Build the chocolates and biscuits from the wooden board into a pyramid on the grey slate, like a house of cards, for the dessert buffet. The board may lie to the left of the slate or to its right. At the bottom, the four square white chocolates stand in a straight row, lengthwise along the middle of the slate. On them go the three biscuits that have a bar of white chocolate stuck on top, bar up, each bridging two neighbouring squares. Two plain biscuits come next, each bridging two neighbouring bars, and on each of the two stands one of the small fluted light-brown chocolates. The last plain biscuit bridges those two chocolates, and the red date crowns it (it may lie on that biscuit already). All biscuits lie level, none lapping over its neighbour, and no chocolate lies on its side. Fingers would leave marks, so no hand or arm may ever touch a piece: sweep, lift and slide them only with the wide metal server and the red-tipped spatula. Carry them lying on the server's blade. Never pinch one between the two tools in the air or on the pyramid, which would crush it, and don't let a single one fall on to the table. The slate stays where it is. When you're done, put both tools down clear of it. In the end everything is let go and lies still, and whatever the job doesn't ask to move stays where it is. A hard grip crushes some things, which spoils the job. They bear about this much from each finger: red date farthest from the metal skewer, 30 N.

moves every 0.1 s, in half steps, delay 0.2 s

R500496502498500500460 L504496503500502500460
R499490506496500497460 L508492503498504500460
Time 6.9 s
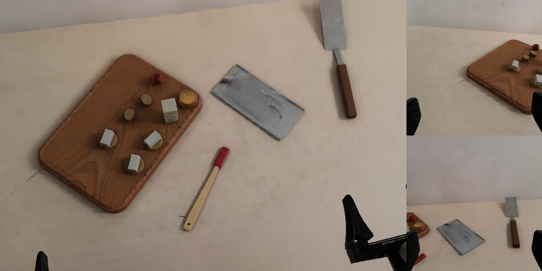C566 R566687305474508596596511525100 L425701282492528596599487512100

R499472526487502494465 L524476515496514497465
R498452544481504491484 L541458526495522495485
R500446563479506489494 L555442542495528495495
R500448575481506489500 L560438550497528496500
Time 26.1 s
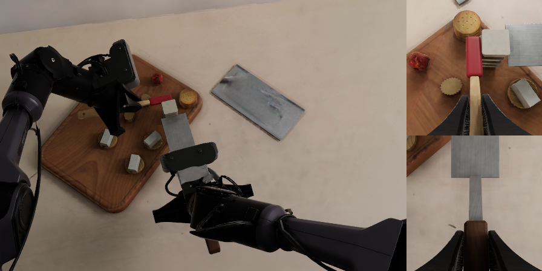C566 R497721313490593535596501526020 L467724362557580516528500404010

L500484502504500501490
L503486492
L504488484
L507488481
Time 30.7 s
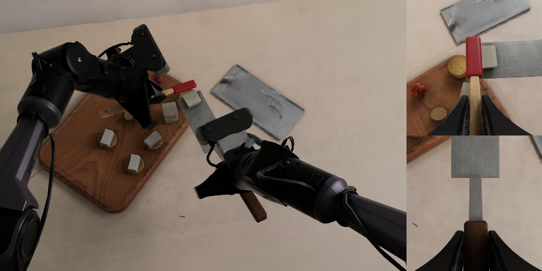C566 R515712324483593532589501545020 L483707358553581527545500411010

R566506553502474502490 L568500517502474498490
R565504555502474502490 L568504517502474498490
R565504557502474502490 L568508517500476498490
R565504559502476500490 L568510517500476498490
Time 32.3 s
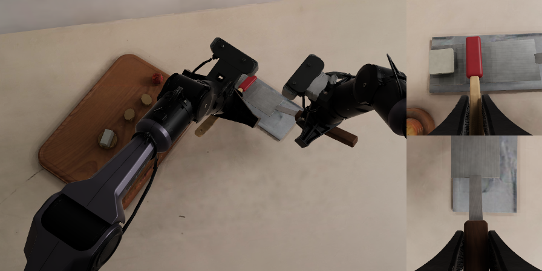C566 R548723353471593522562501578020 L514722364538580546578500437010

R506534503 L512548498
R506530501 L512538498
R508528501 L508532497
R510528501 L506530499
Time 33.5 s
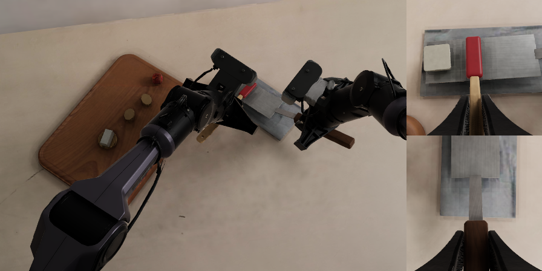C566 R549730355471593523562500579020 L515731364538580547577500437010

R506514497 L502516502
R506514497 L502516502
R506512499 L502514500
R504508499 L500510500
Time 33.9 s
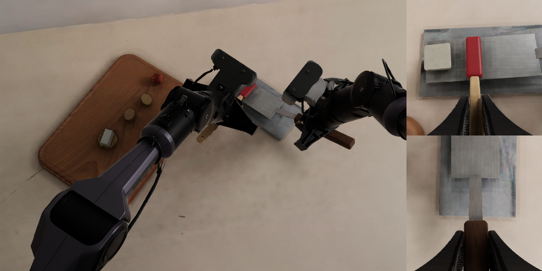C566 R549731355471593523562500578020 L515732365538580547577500437010

R502504500
hold
hold
hold
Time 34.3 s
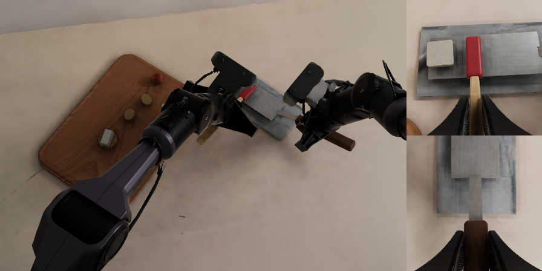C566 R550732355471593523563501578020 L515733365538580547577500436010

R500502500 L498504500
R502504500 L496508501
R504506501 L492514503500498500490
R506508499 L492518503
R504508499 L494518503
R502506498 L496516501
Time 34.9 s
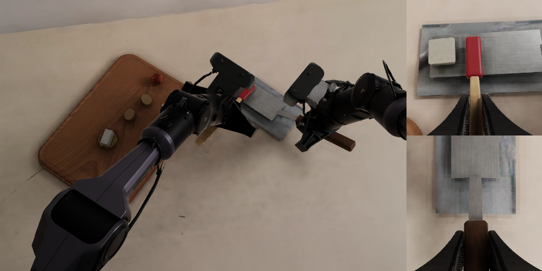C566 R550732355471593523563501578020 L514735365538580547578500437010

R500504500 L498510500
L500504500
hold
hold
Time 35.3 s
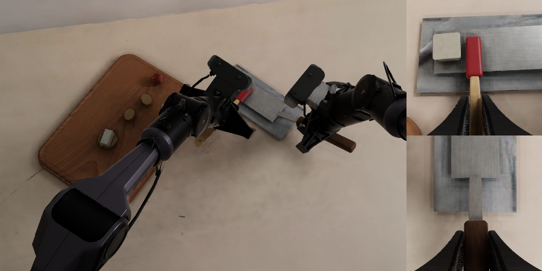C566 R551733355471593523563501578020 L514737365538580547578500437010

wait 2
L498500502
L498500502500498500490
R502492502 L493500505
R502484502504502501490 L491500507
R504488499 L491500507
R507490495 L493500505
R509490493 L496500501
R509490491502502500490
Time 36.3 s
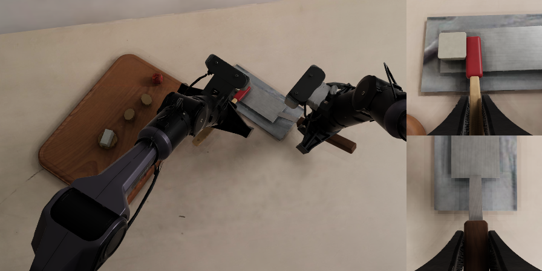C566 R551733354471593523564501577020 L512737366537580548578500438010

R509492491
R509492491502504500490
R511492489
R511492489
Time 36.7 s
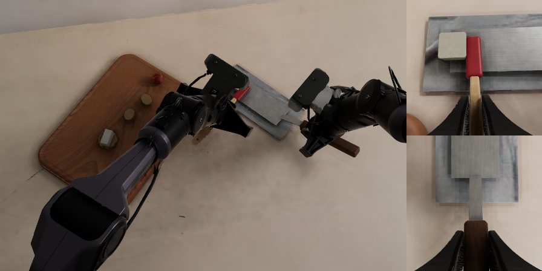C566 R553733352471593523564501577020 L512737366537580548578500438010

R511492489504502501490
R510492489
R507492491502502500490 L502498498
R507492493 L504498499
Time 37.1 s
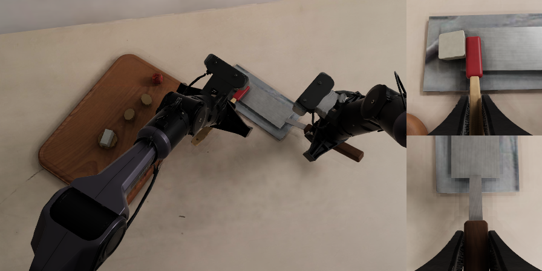C566 R554733350472593524565500576020 L512737366537580548578500438010

R504490497 L507490495
R503488496 L509484493
R502488498 L509480493
R502488498502502500490 L509476493
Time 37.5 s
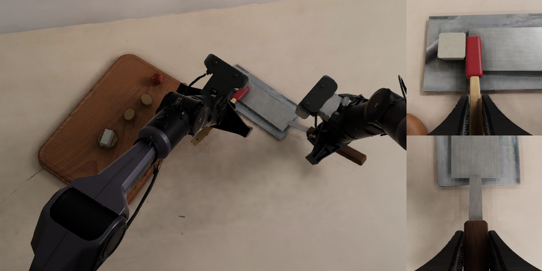C566 R555733349472593524566501575020 L512737366537580548578500438010

R502488498 L509472493
R502488498 L509470493
R502488498 L511466495
R502490498 L510466497
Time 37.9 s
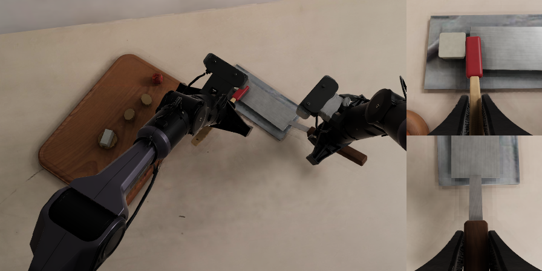C566 R555732349472593525566500575020 L512736365537580547579500439010

R500492498 L512470498
R501492496 L512476498
R501492496 L512478498
R501494496 L510480497
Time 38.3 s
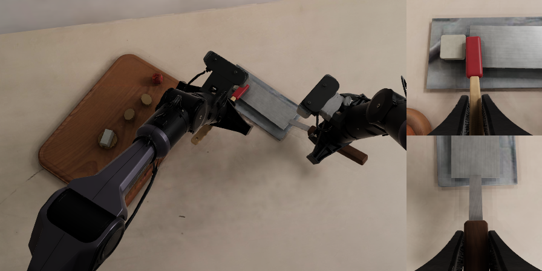C566 R555732349472592525567500575020 L512734365537580547579500439010

R501498496 L510480497
L508484499
L506488499
L502494500
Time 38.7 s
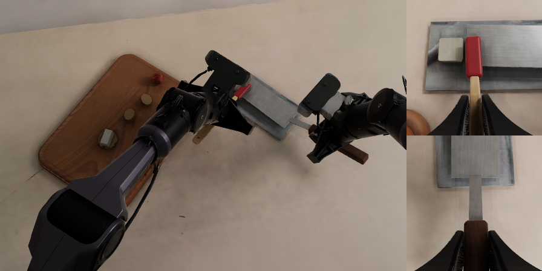C566 R556731349472592526567499574020 L513732365537580547579500438010

hold
hold
hold
R495488495502502500490 L494482499500502502490
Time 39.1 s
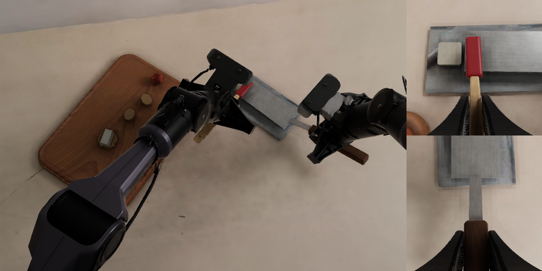C566 R556731349472593526567499575020 L513731365537580548579500438010

R489474490504504501490 L488462498500504502490
R462450471504510503490 L462430497502512502490
R436432453501514504490 L438408496502518502490
R425440446497518504490 L424422496500520500490
R426454448496518503490 L420450495498520502490
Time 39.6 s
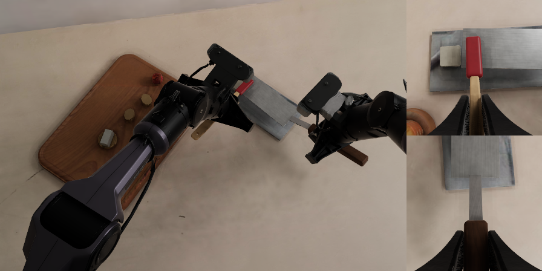C566 R551723345472592529571499571020 L511721364539580546575502433010

R432468451494518503490 L426474492496520501490
R450478465496514501490 L447492489496516503490
R446486465496514501490 L447502489496516501490
R439490462494514499490 L441506490496518501490
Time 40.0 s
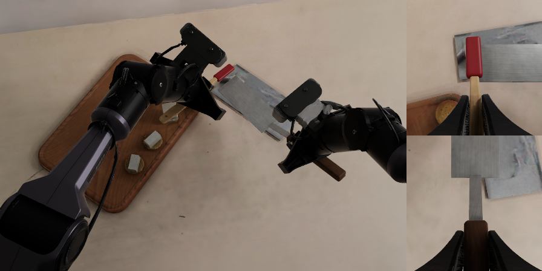C566 R540716336474592529577502564020 L499712364543580542567502426010

R427490456494518501490 L435510489496522501490
R449492471496514499490 L450510493496514501490
R447490477500514502490 L450510493498514500490
R437488475502514502490 L444510493496516499490
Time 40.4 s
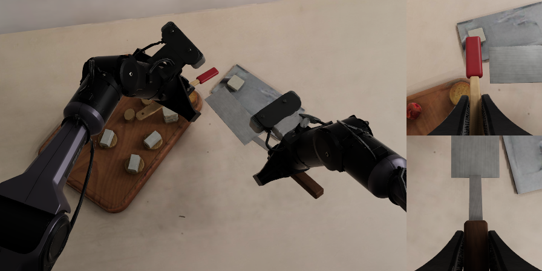C566 R531716329477594526582504557020 L489711364546580537560503420010

R422488465502516502490 L439510490496520499490
R441490476502512502490 L451508491496514499490
R441496476502514502490 L451506491496514499490
R435502473504514501490 L447508491496516499490
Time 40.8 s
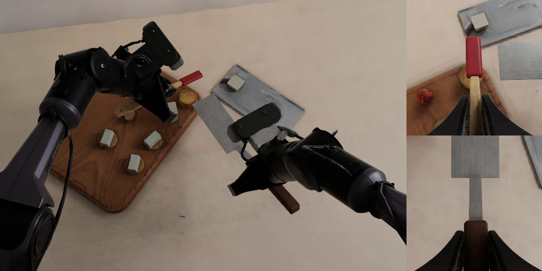C566 R521714323479594528587504550020 L481712363549581533552503415010

R422504463504518503490 L441508488496520499490
R439502474504514503490 L452506494498516500490
R441508476504514503490 L454516496498514498490
R440514478504512501490 L458524496498514498490
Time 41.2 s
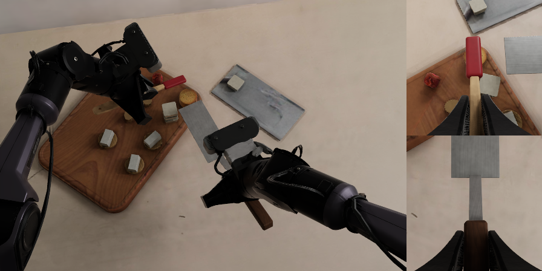C566 R511715318481593531591504542020 L473712362551581528545502411010

R439518476504512501490 L460532495496514497490
R456512484502508500490 L472530496494510497490
R473514494 L484538496494506497490
R484514500500500498490 L494542497
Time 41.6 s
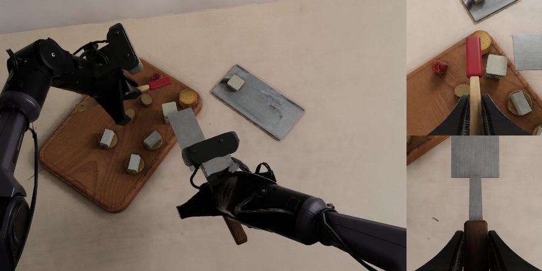C566 R505717314484593533593504536020 L467713362553581526539504408010

R486516500 L498544498
R486514500501498496490 L497546496
R486508500 L496538497
R488510502 L498534498
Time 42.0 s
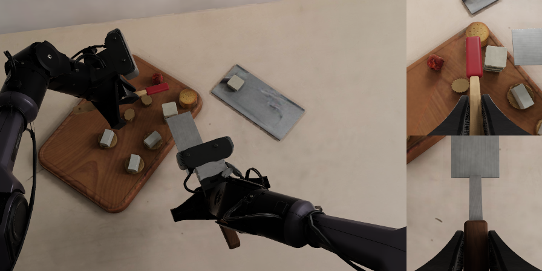C566 R503719313486593533594502534020 L467717362554581523536503407010

R490512503 L500532498
R490516501 L503534496
R488514500 L503532496
R488514500 L503532496
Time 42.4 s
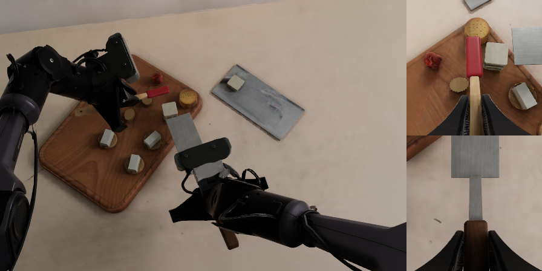C566 R503721314487593533594501534020 L467719362554581524537503407010

R488518498 L503532496
R490516499 L503528494
R490512497 L503524494
R490508497 L503522494
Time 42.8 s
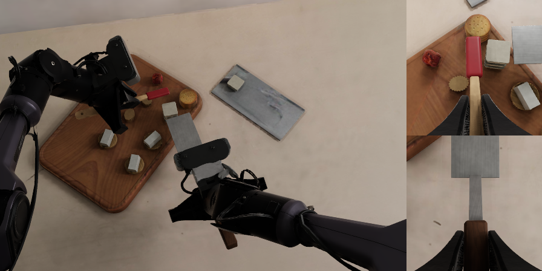C566 R503722314487593533594501533020 L466721362553581524537503407010

R490508497 L503520496
R490508497 L503520496
R490508499 L503520496
R492506499 L503518496
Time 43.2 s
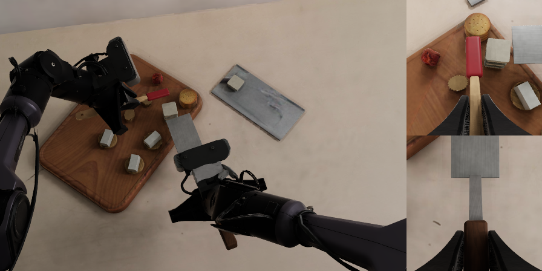C566 R502722314487593534594501534020 L467722362554581524537502407010

R496504499 L502510498
L500504498
hold
hold
